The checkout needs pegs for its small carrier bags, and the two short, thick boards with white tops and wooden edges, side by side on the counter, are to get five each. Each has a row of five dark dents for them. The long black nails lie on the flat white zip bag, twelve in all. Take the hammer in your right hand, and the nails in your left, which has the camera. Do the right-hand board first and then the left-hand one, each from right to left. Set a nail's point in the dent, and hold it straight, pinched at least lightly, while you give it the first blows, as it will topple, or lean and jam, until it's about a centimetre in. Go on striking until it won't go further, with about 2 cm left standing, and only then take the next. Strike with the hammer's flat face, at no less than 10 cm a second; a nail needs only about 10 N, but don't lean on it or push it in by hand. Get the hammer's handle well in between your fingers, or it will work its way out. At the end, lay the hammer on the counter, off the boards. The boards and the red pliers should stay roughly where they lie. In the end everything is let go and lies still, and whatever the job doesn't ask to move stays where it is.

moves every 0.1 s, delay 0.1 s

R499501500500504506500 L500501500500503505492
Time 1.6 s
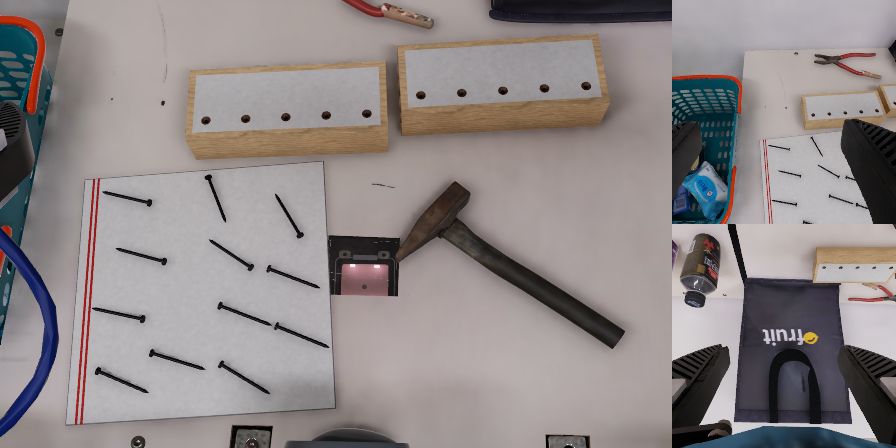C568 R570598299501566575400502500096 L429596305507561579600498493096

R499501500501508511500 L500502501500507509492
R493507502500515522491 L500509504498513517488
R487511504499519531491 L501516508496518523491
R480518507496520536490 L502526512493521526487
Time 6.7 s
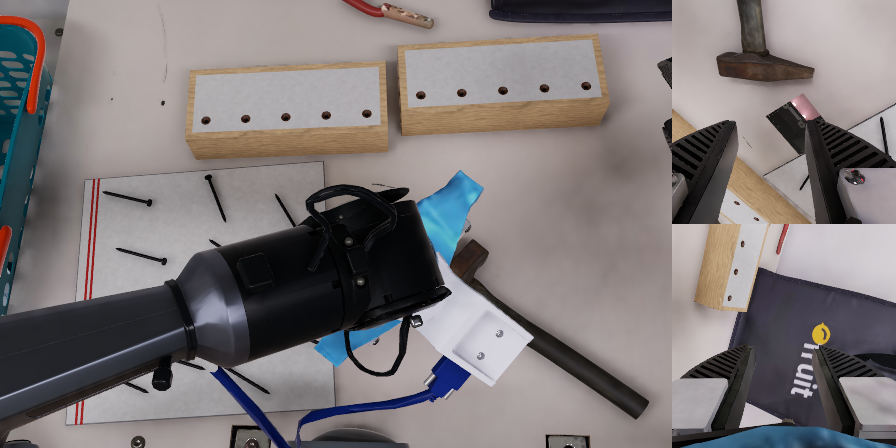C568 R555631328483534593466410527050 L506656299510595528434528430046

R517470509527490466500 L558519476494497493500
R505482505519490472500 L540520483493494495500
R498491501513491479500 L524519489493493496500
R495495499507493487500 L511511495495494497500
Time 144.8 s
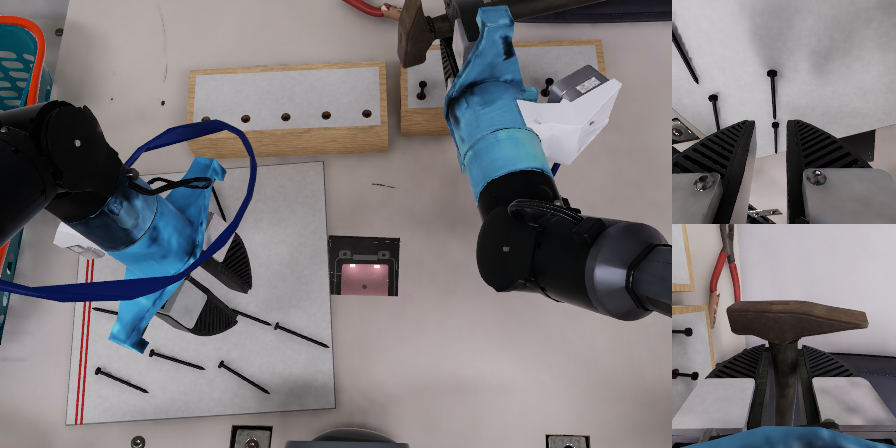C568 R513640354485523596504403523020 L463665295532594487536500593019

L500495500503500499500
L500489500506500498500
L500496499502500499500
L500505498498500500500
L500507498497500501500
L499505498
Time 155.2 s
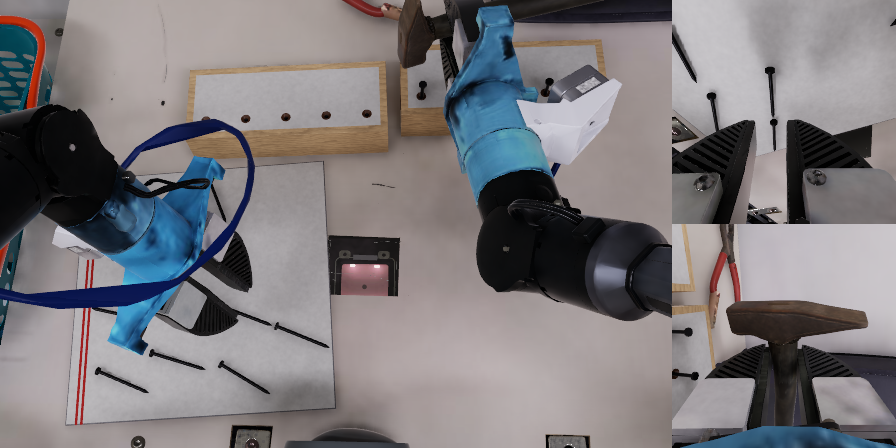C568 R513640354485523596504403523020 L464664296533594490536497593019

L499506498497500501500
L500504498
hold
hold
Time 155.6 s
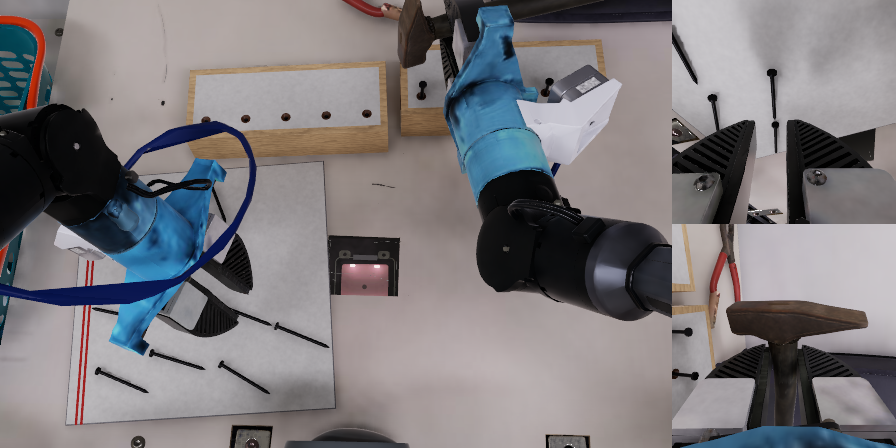C568 R513640354485523596504403523020 L464665295533594488536499593019

hold
L500495500502500499500
L500490500505500499500
L500496500502500499500
L499504499498500500500
L499506498497500501500
L500504498
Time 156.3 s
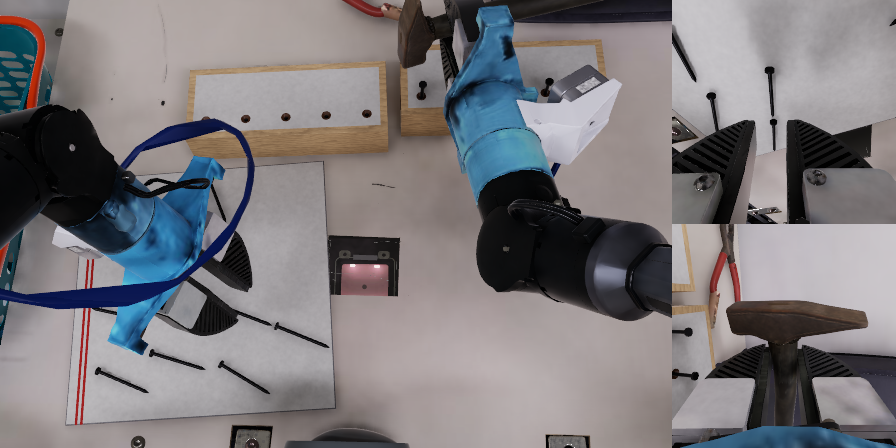C568 R513640354485523596504403523020 L464665295533594489536498593019

hold
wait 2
L500495500503500499500
L500490500505500498500
L500496499502500499500
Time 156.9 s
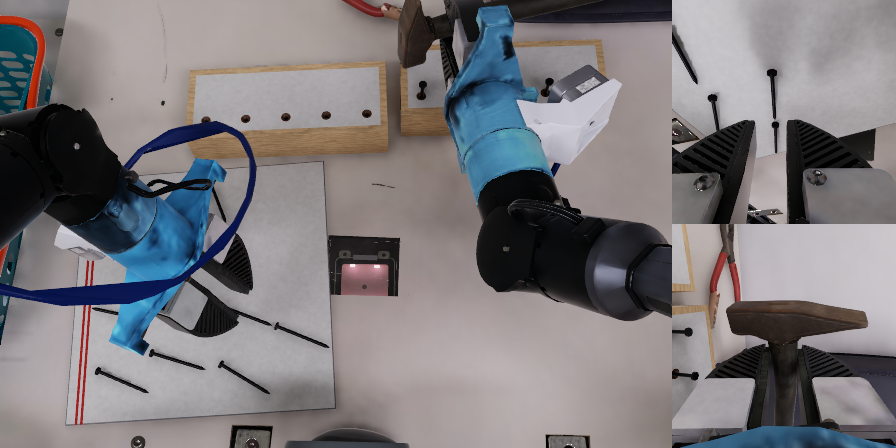C568 R513640354485523596504403523020 L464665295533594488536499593019

L500505498498500501500
L500506498497500501500
L500505498
L500502499
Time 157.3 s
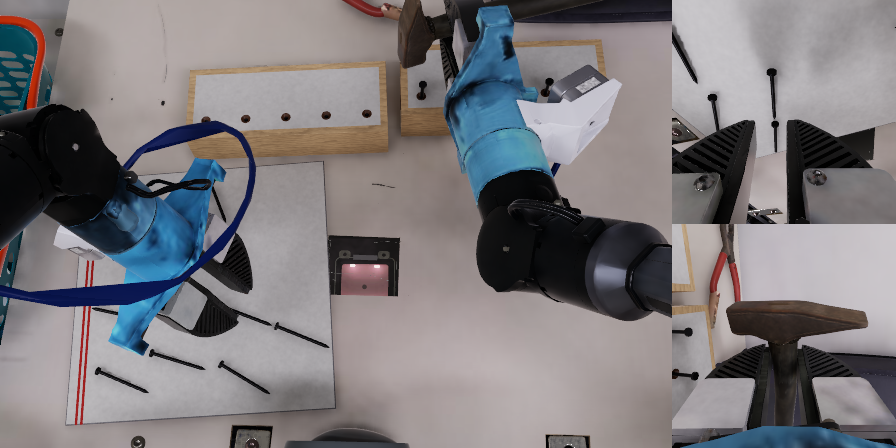C568 R513640354485523596504403523020 L464665295533594488536499593019

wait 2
L500495500503500499500
L500490500505500498500
L500496500502500499500
L500505499498500501500
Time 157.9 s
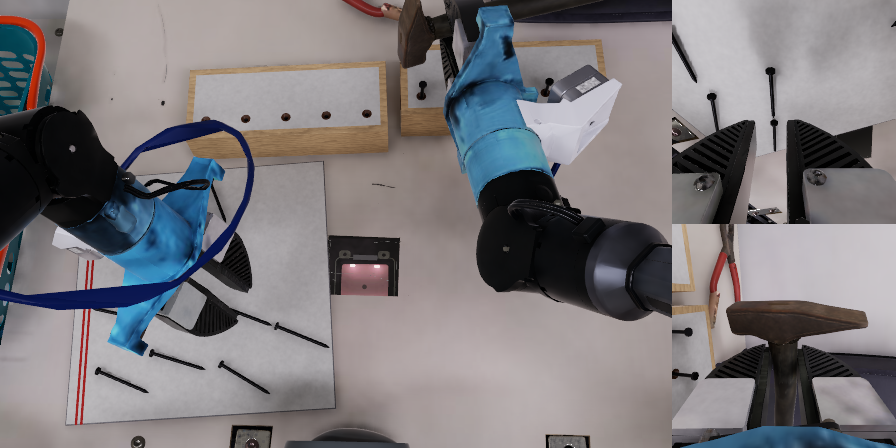C568 R513640354485523596504403523020 L464664295533594490536497593019

L500506498497500501500
L500504499
hold
hold
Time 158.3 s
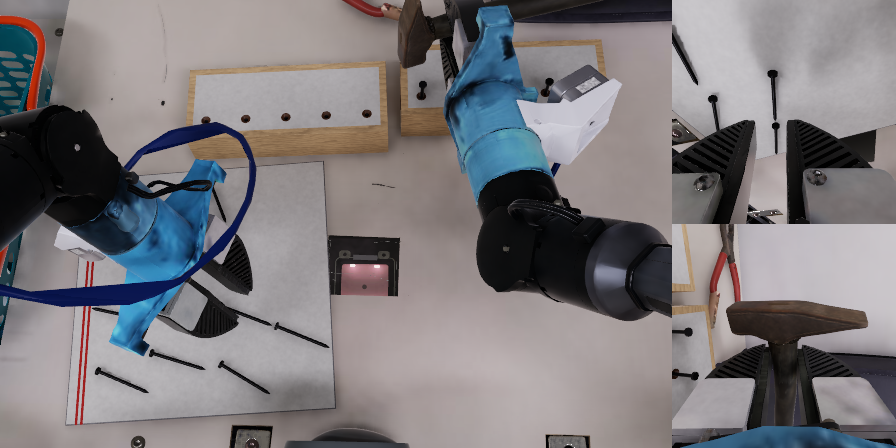C568 R513640354485523596504403523020 L463666295533594488536500593019

hold
L500495500503500499500
L500489500505500498500
L500495500502500499500
L500504499498500500500
L500506498497500501500
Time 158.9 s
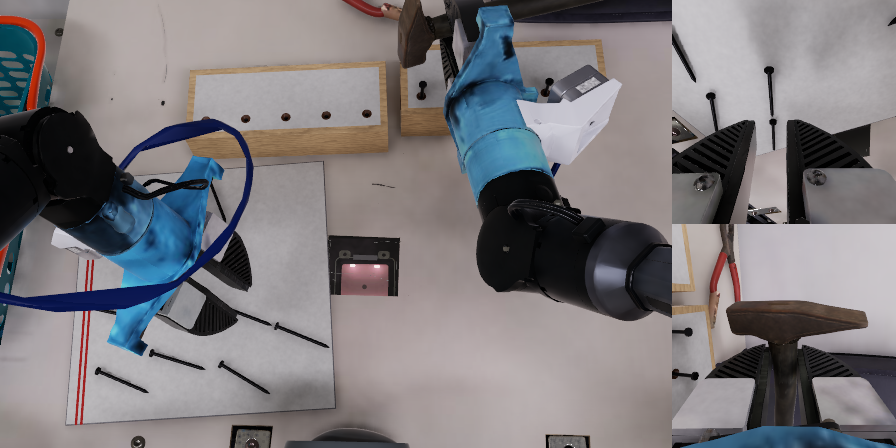C568 R513640354485523596504403523020 L464665296533594490535497593019

L500504498
hold
hold
hold
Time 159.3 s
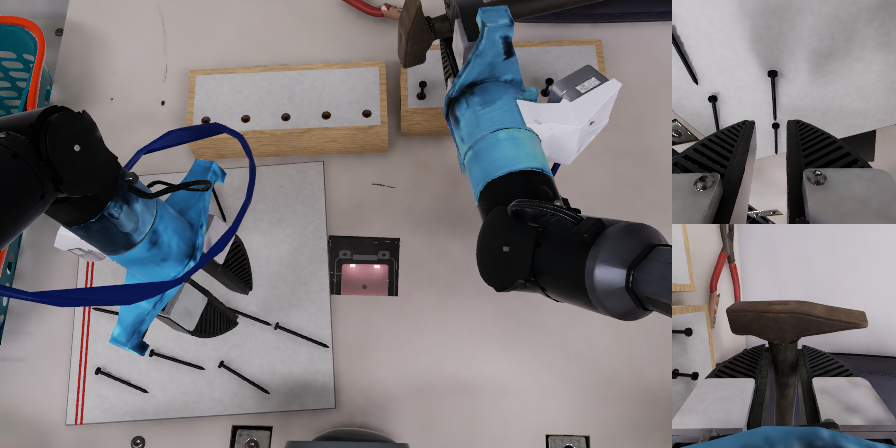C568 R513640354485523596504403523020 L463666295533594488536499593019

L500495500502500499500
L500489500505500498500
L500495500502500499500
L500504499498500500500
L500506498497500501500
L500504498
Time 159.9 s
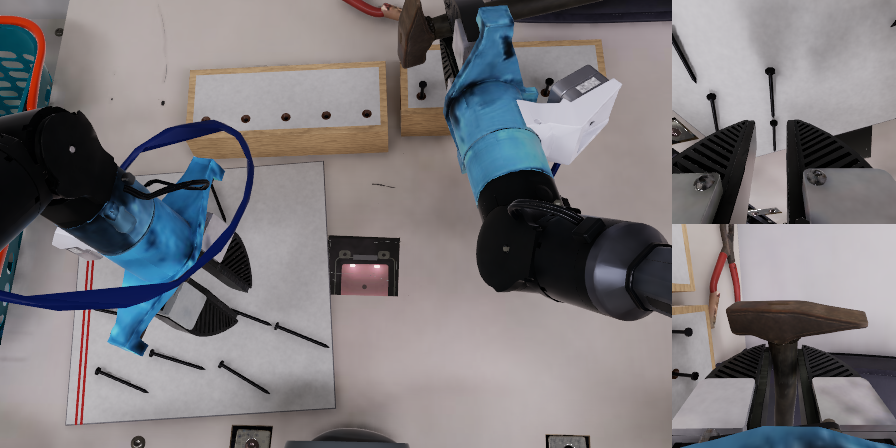C568 R513640354485523596504403523020 L464665295533594489536498593019

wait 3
L500495500502500499500
L500489500505500498500
L500496500502500499500
L499504499498500500500
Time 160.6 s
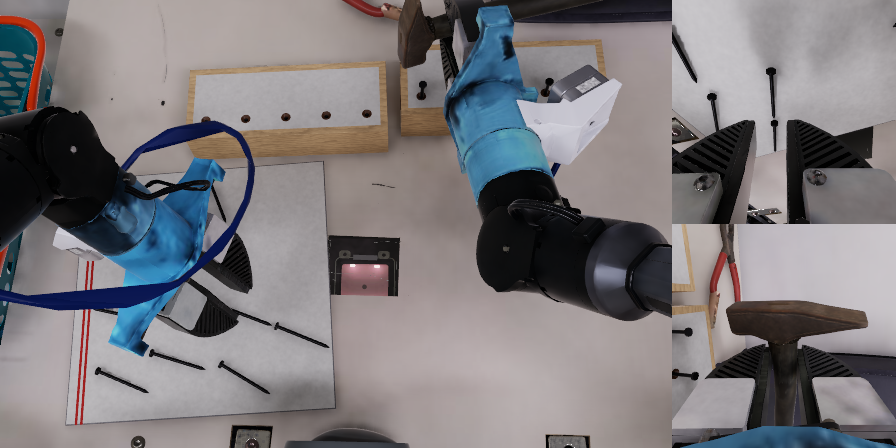C568 R513640354485523596504403523020 L464665295533594490535498593019

L499506498497500501500
L500504499
hold
hold
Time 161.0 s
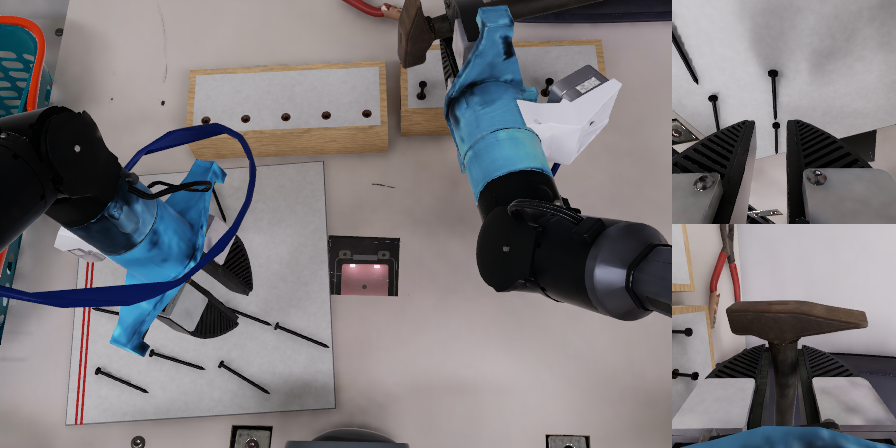C568 R513640354485523596504403523020 L464666295533594488535500594019

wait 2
L500495501503500499500
L500489501506500498500
L500495500502500499500
L499504499498500500500
L499506498497500501500
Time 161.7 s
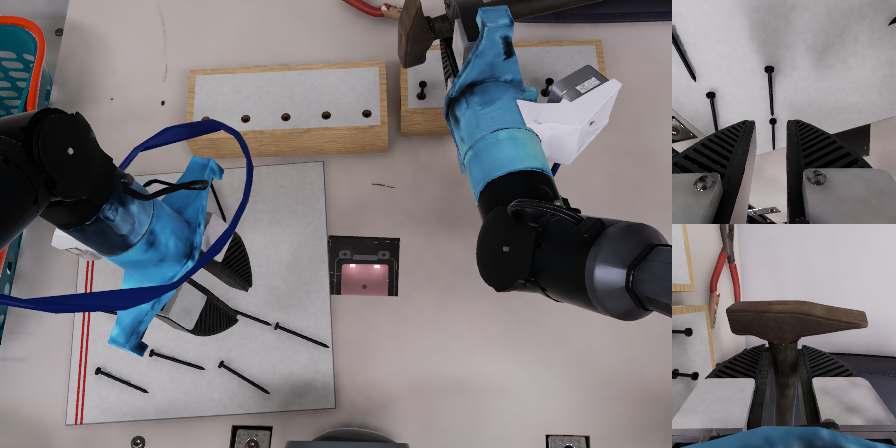C568 R513640354485523596504403523020 L464664295533594490535497594019

L499504499
hold
hold
hold
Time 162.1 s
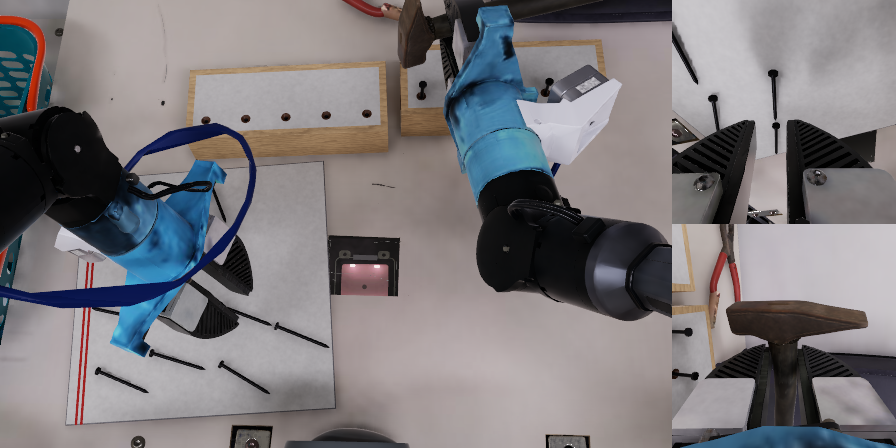C568 R513640354485523596504403523020 L464666295533594488535500594019

L500495500503500499500
L500489500505500498500
L500496500502500499500
L499505499498500500500
L499506498497500500500
L500504498
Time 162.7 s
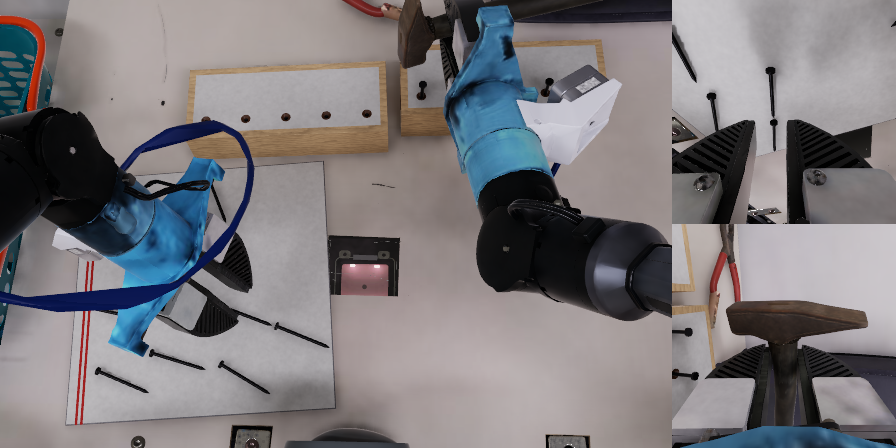C568 R513640354485523596504403523020 L464665295533594489535498594019

L500501499
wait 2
L500495500502500499500
L500490500505500498500
L500496499502500499500
L500504499498500500500
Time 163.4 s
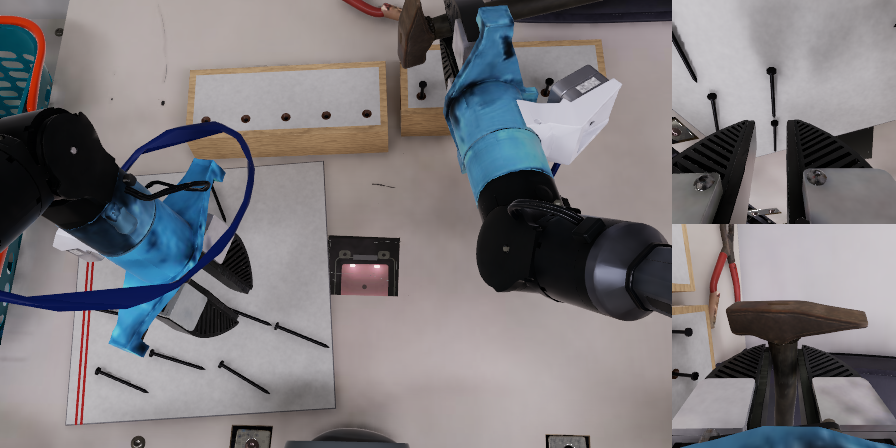C568 R513640354485523596504403523020 L464665295533594490535498594019

L500506499497500501500
L500504499
hold
hold
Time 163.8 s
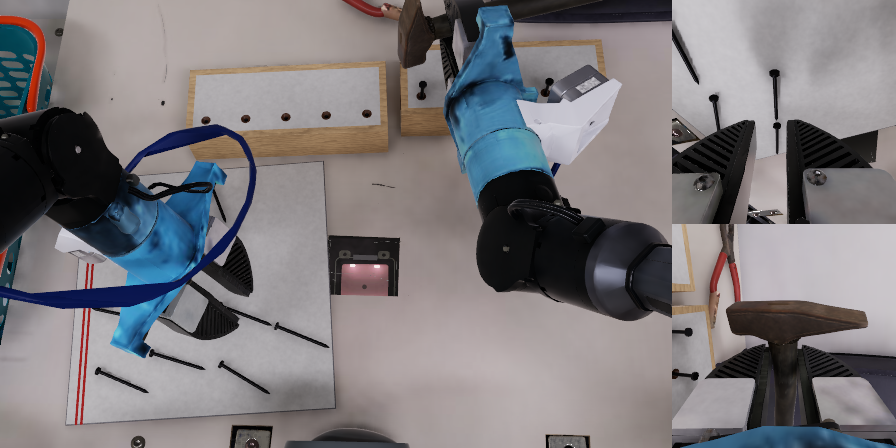C568 R513640354485523596504403523020 L464666295533594488535500594019

hold
L500494501503500499500
L500489501506500498500
L500495501503500499500
L500504499498500500500
L500506499497500501500
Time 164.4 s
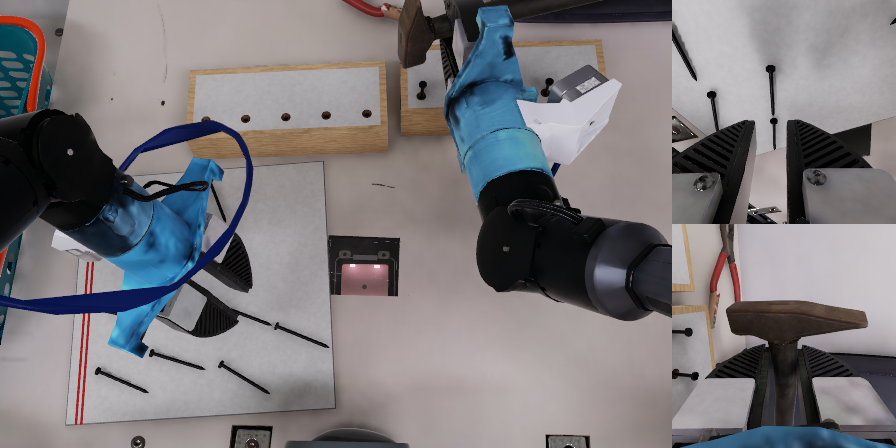C568 R513640354485523596504403523020 L464665295534594490535497594019

L500505499
hold
hold
hold
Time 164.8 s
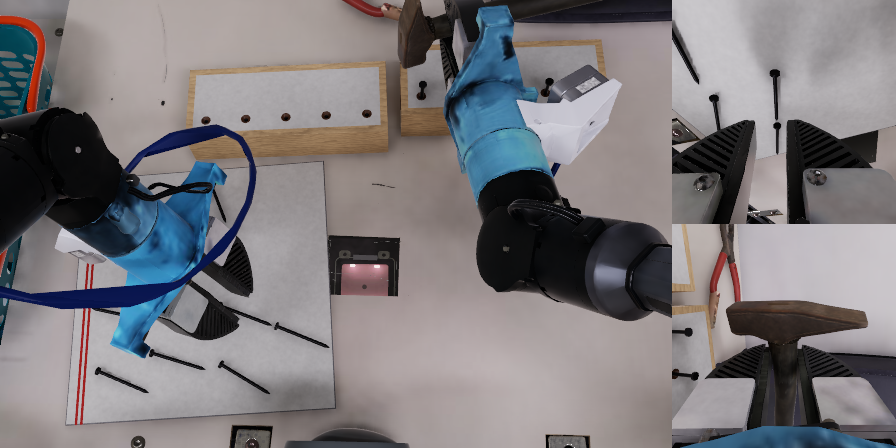C568 R513640354485523596504403523020 L464666295533594488535500594019

L500494501503500499500
L500489501506500498500
L500495501503500499500
L500504499498500500500
L500506498497500501500
L500504498
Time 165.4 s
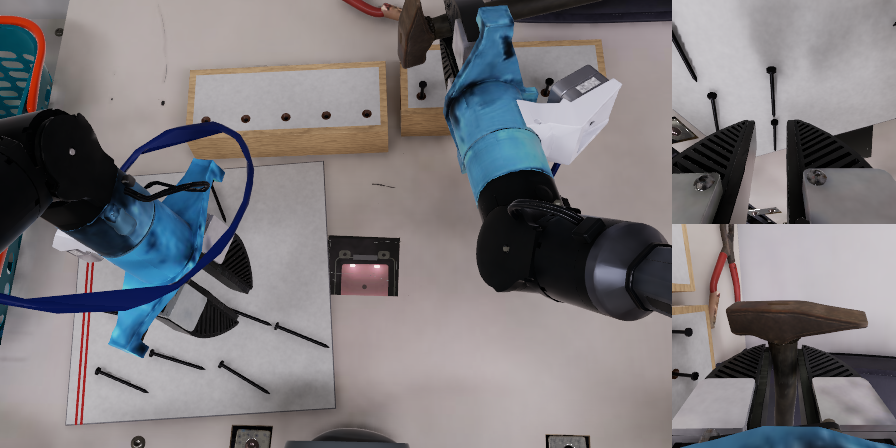C568 R513640354485523596504403523020 L464665295533594489535498594019

hold
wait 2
L500495500502500499500
L500490501505500498500
L500496500502500499500
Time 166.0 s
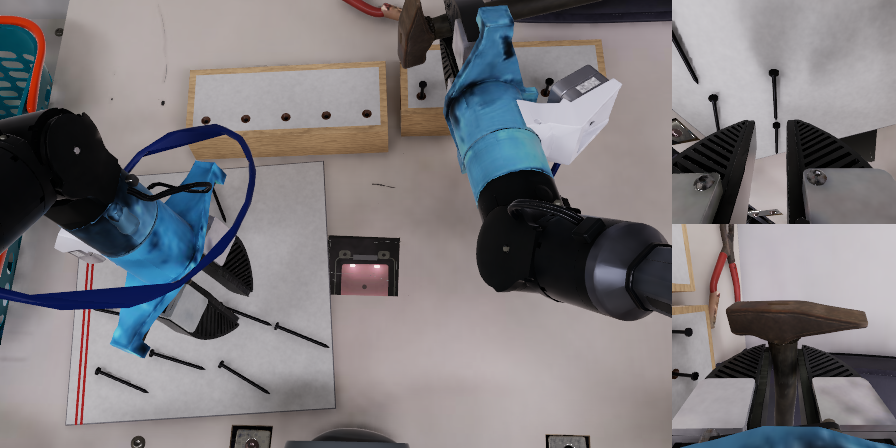C568 R513640354485523596504403523020 L464665295533594489535499594019

L500504499498500500500
L500505498497500501500
L500504499
hold
